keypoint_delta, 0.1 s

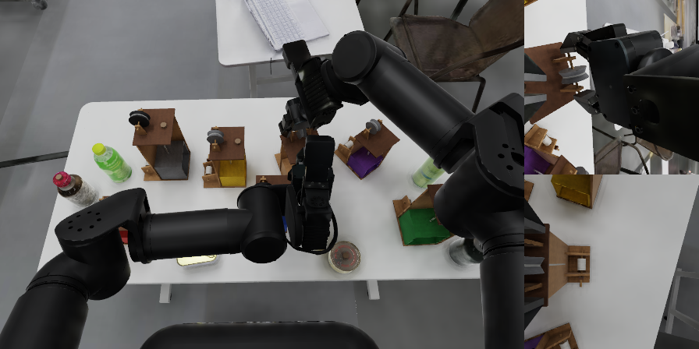R 76 667 440, -7 97 23, 96 0 29, 62. L 90 647 354, 6 47 88, 100 0 -6, 13. Camera 875, -2 90 43, 100 2 0

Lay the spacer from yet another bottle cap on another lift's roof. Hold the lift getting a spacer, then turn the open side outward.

R500500500539500511462499488 L501511514485500501512500499
